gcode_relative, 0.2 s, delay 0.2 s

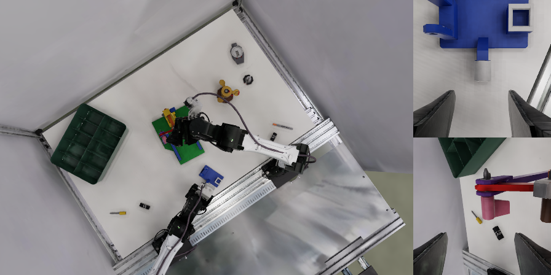R 341 33 319, 59 58 -56, -10 -64 -76, 63. L 104 77 71, 26 -66 -70, -93 -38 1, 47. Camera 205 -15 1425, 6 -4 -100, -56 -83 0

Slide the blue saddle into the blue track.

T1 G91 G1 X0.0 Y0.0 Z0.0 A0.0 B0.0 C0.0 S63.4
T2 G91 G1 X3.4 Y-5.4 Z-12.3 A0.5 B0.1 C-0.1 S47.5
